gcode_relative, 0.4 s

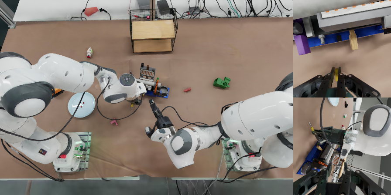R 201 17 229, 88 39 -27, 16 28 95, 35. L 266 141 33, 0 3 -100, -40 -92 -2, 10. Camera -57 34 1055, 33 2 -94, -1 -100 -2

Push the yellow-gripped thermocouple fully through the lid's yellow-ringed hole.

T1 G91 G1 X0.0 Y0.0 Z0.0 A0.0 B0.0 C0.0 S34.6
T2 G91 G1 X20.1 Y5.4 Z42.6 A1.6 B1.5 C15.8 S0.0
